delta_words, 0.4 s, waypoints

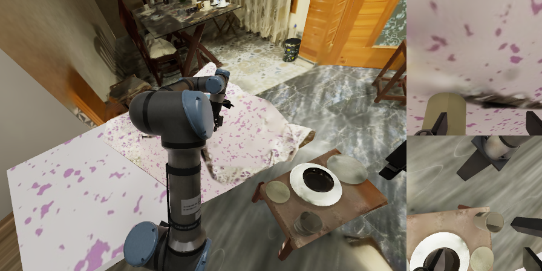R 372 433 173, -31 91 -27, -89 -37 -26, 87. L -102 697 642, -36 86 -36, 62 -6 -78, 87. Camera 785, -15 75 64, 98 20 0

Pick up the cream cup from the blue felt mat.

R right 0 tipaway 0 open 1 L left 89 up 6 away 14 ccw 4 tipleft 6 open 1
